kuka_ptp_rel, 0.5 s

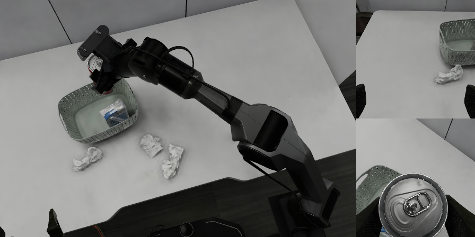R joints 45 129 -131 0 55 -2, 423 119 260, 47 50 -73, 72 -69 -1, 57. L joints -1 -1 -28 7 64 -5, 106 328 248, 83 10 -55, 10 -99 -3, 100. Camera 20 31 933, 33 -8 -94, -24 -97 0

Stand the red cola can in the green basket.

R: PTP_REL {A1 0.23, A2 1.50, A3 -1.46, A4 0.21, A5 0.21, A6 -0.23}
R: GRIP(15.7)
